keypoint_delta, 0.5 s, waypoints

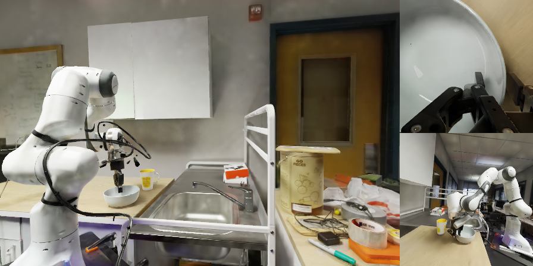R -454 358 1064, 14 97 -19, -58 23 78, 34. Camera 557, 0 4 100, 100 1 0

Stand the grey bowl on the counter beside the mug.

R496497501509497487490504513
